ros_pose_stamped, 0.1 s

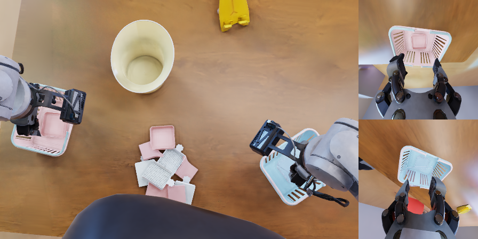R 342 -219 136, 0 0 -100, 95 -30 0, 52. L 272 365 128, 0 0 -100, -98 -18 0, 69. Camera 195 12 1055, 17 6 -98, 30 -95 0
right_pose: {position: {x: 0.3417, y: -0.2186, z: 0.1363}, orientation: {x: 0.807, y: 0.591, z: 0.002, w: 0.002}}
right_gripper: {position: 0.0525}
left_pose: {position: {x: 0.2720, y: 0.3651, z: 0.1277}, orientation: {x: -0.768, y: 0.640, z: -0.001, w: 0.000}}
left_gripper: {position: 0.0688}

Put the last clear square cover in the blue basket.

right_pose: {position: {x: 0.3444, y: -0.2421, z: 0.1112}, orientation: {x: 0.820, y: 0.572, z: -0.001, w: -0.001}}
right_gripper: {position: 0.0353}
left_pose: {position: {x: 0.2719, y: 0.3652, z: 0.1277}, orientation: {x: -0.768, y: 0.640, z: -0.002, w: 0.000}}
